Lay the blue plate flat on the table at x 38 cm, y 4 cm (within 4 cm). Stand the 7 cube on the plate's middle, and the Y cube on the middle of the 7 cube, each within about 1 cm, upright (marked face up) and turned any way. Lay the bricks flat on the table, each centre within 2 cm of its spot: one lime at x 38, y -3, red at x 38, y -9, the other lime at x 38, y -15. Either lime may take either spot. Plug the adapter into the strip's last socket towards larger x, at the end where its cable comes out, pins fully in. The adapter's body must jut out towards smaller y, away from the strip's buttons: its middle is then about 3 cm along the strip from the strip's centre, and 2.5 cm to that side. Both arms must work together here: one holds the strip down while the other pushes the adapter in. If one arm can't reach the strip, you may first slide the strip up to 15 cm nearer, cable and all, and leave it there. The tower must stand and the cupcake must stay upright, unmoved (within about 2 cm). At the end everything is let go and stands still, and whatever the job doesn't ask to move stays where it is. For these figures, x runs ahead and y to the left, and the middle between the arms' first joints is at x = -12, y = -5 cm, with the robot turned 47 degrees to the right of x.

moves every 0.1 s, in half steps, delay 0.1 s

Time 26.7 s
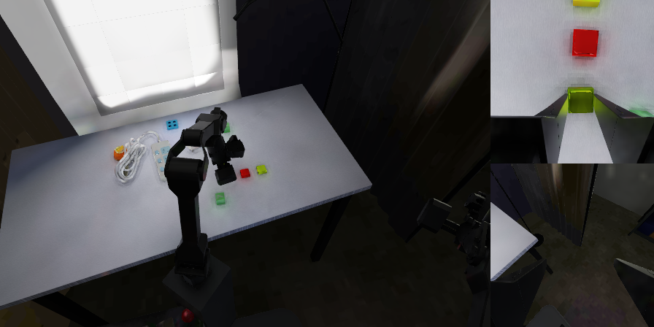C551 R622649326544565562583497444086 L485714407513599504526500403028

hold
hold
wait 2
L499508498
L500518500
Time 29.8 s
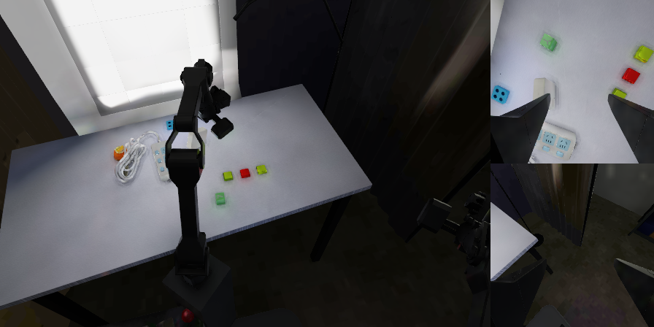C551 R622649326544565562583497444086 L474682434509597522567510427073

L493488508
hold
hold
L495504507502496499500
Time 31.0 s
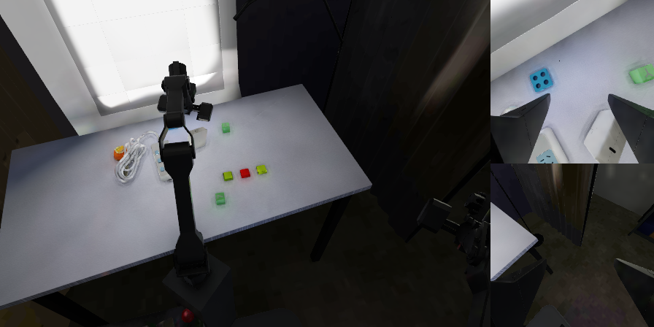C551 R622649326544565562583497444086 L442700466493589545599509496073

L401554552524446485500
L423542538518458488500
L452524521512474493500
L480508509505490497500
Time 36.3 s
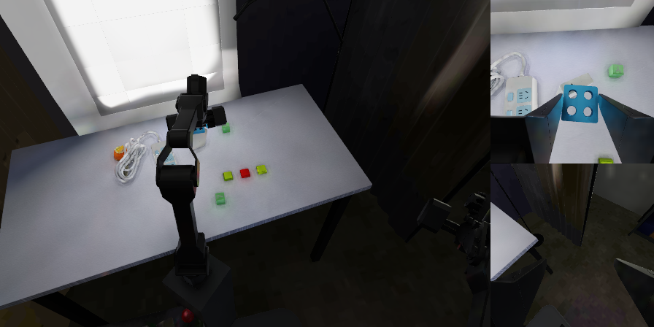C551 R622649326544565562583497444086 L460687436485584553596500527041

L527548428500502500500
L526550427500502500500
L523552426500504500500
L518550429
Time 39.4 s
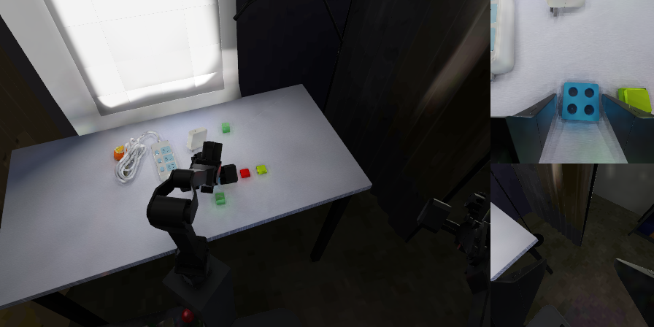C551 R622649326544565562583497444086 L468717406487584553597500523057

L501480502
L504470495497500499500
L511462487495502498500
L525448466485502494500
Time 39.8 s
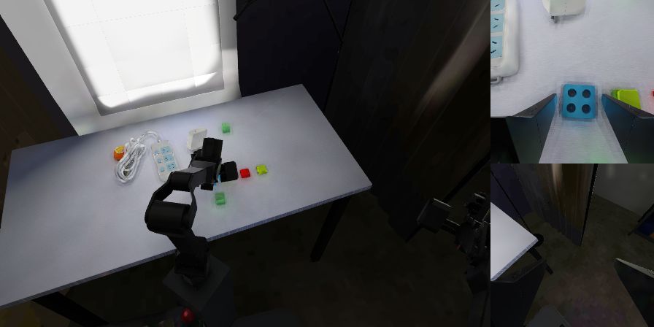C551 R622649326544565562583497444086 L469712406487584552597500523057

L538438449477502492500
L526460463485502494500
L507488487
hold
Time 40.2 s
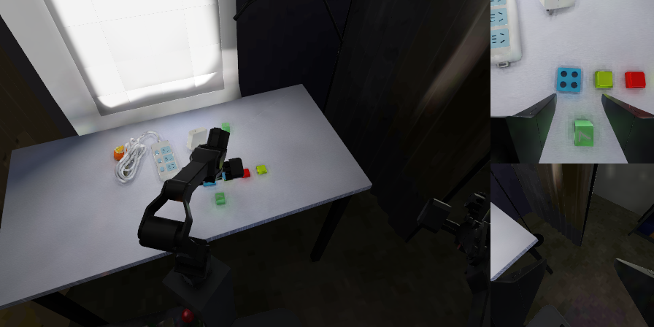C551 R622649326544565562583497444086 L474704399491590543598499522057

hold
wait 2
L510506481492500498500
L525520438477502496500
L535526406468502495500
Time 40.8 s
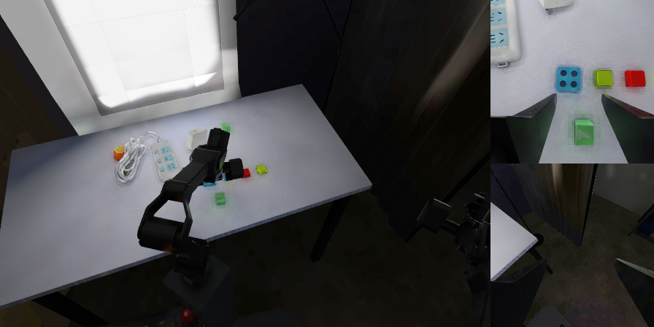C551 R622649326544565562583497444086 L476705394492592538598499521057

L526524415470500496500
L512510459486500499500
L502500492
hold
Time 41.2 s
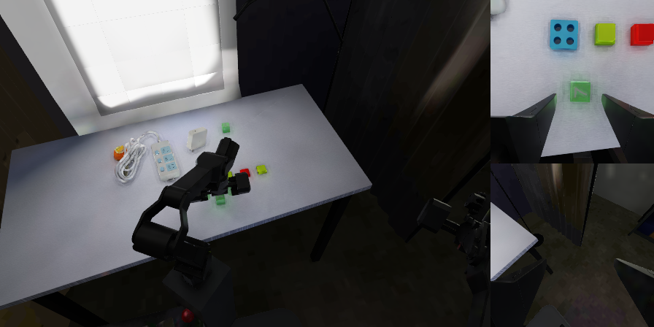C551 R622649326544565562583497444086 L480708383494596526598500521057

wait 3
L499510503490500499500
L498534505468502495500
L498554505452502492500
L500548504458502491500
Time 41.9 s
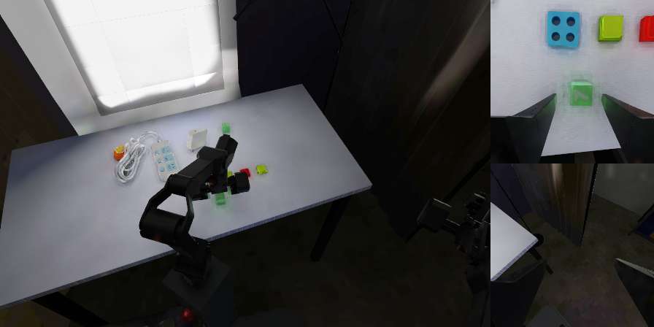C551 R622649326544565562583497444086 L480712383496599512598501520057

L501524502481500494500
L500504500
hold
hold
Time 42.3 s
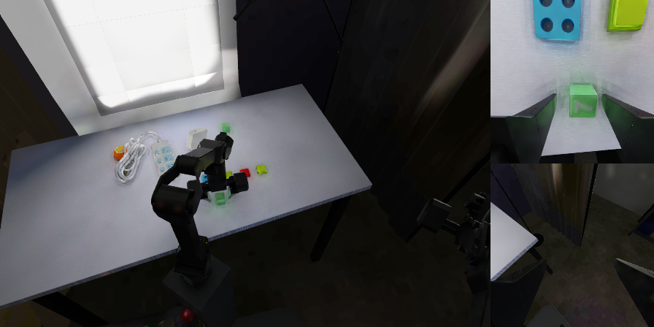C551 R622649326544565562583497444086 L480717384500600499598500520057

hold
hold
L502502499500500500462
L500500500500500500462
L500500500500500500477
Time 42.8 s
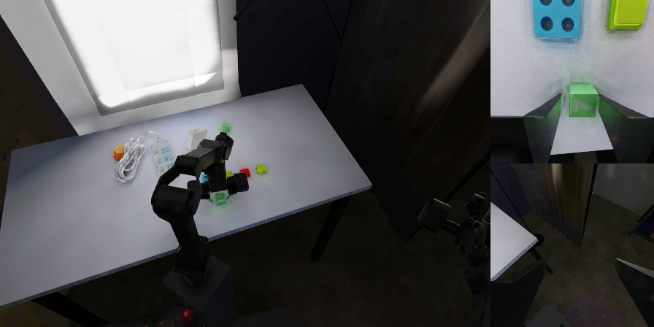C551 R622649326544565562583497444086 L480717383500600499598500520026

L501500502500500500494
L500500500500500500495
L500498500500500500495
L500490500500500500505
L500484500
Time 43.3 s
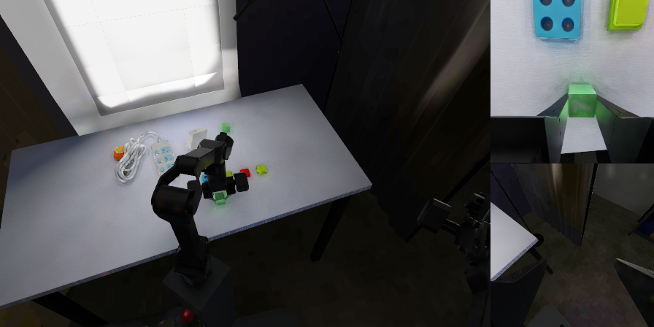C551 R622649326544565562583497444086 L480717383500600499598500520026

L498472505
L497464511
L498476508
L499492503
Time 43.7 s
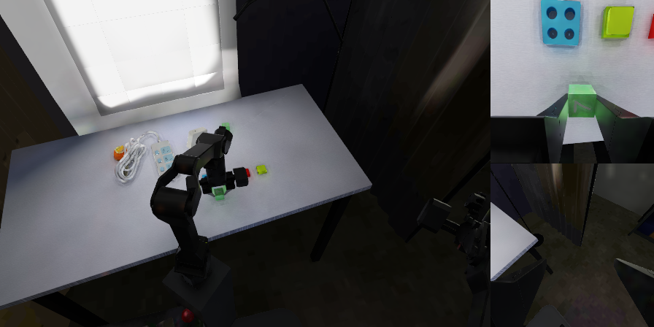C551 R622649326544565562583497444086 L479711385500600499598500521026

hold
hold
L489498526
L464494581500498500500
L437498623502496499500
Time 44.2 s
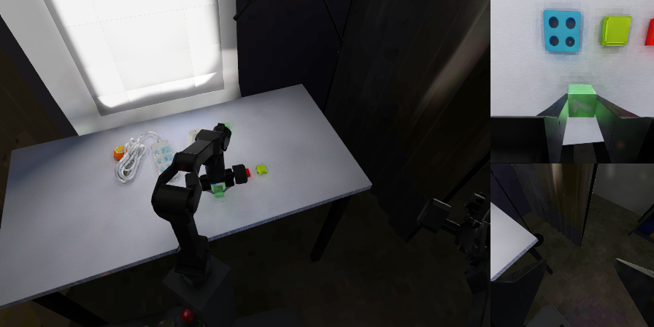C551 R622649326544565562583497444086 L476710392500600499598500521026

L440504603500496500500
L470504549
L494502510
hold
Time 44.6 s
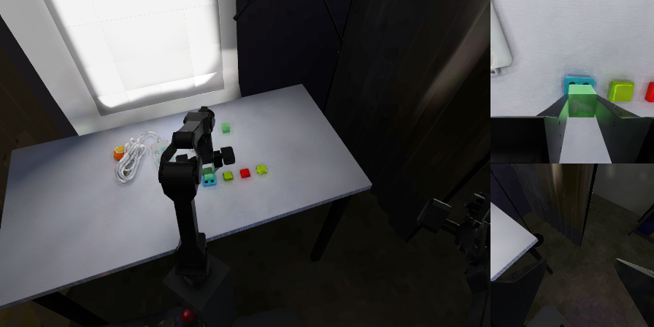C551 R622649326544565562583497444086 L469711405500600499597500523026

hold
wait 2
L500506500
L502520499
L500524500
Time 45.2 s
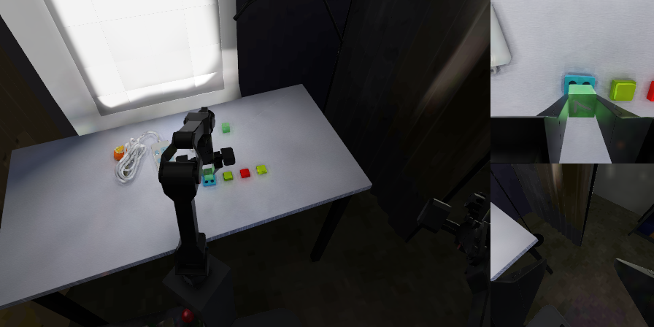C551 R622649326544565562583497444086 L469712405500600499597500523026

L500514500
hold
hold
hold
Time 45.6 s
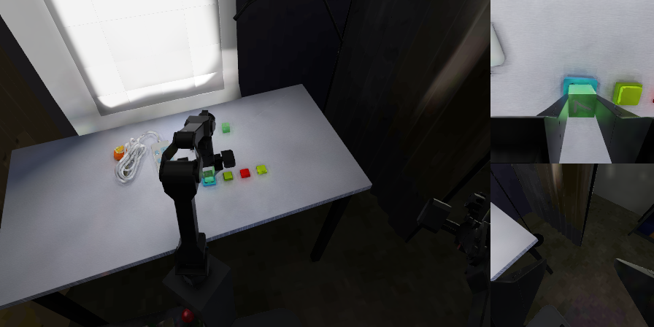C551 R622649326544565562583497444086 L469715405500600499597500523026

hold
L500500500500500500531
L500500500500500500531
L500498500500500500520
hold
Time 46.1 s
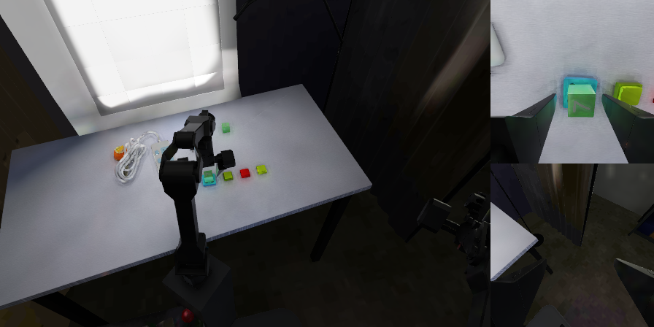C551 R622649326544565562583497444086 L469715405500600499597500523056

L500492500
L502484499
L500470509504500503500
L500464516505498502500
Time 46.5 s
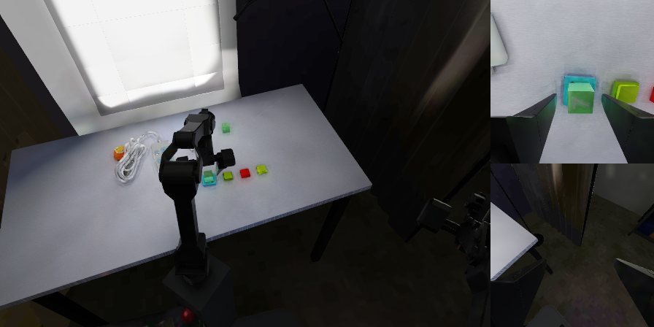C551 R622649326544565562583497444086 L469712405500600499597500523056

L502448545513496507500
L501436568517496511500
L505432579520494512500
L504434578520494512500
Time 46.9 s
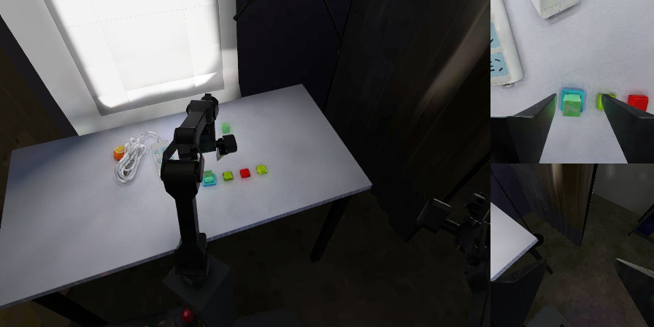C551 R622649326544565562583497444086 L469700417494599510597503525056

L507436576520494512500
L510434577521494509500
L506460545512496505500
L500488513
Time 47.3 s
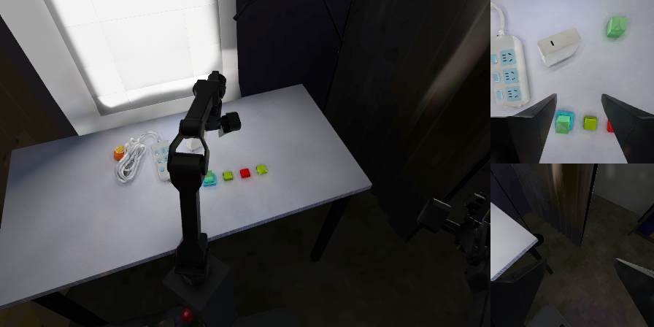C551 R622649326544565562583497444086 L471689431487597521595506529056

hold
hold
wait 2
L502504512503498501500
L506516540512496505500
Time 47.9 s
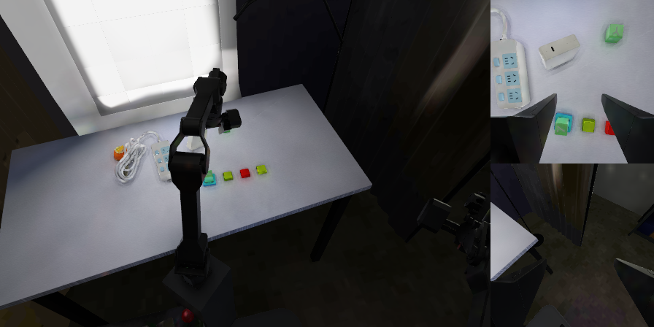C551 R622649326544565562583497444086 L471689432487597522595506530056

L517528577523492508500
L524540606530488509500
L532542617536486508500
L535542611538486507500
